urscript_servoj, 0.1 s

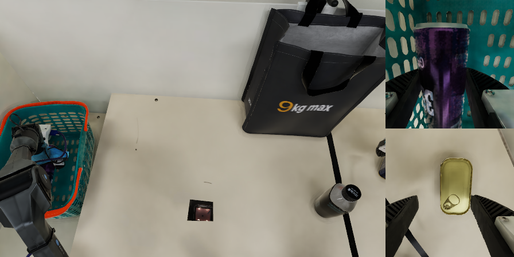R joints -34 118 -103 4 65 -4, 406 -542 225, 22 -10 -97, -51 -86 -3, 80. L joints 31 136 -96 14 49 16, 382 576 67, 0 21 -98, 13 -97 -21, 56. Camera 46 59 974, 50 2 -87, 6 -100 2
servoj([-0.5968, 2.0644, -1.7913, 0.0645, 1.1303, -0.0773]) # right
rq_move(33) # right
servoj([0.5380, 2.3703, -1.6779, 0.2375, 0.8614, 0.2756]) # left
rq_move(100) # left

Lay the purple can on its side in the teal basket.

servoj([-0.6068, 2.0752, -1.8075, 0.0431, 1.1257, -0.0573]) # right
rq_move(34) # right
servoj([0.5441, 2.3896, -1.6812, 0.2579, 0.8347, 0.2665]) # left
rq_move(129) # left
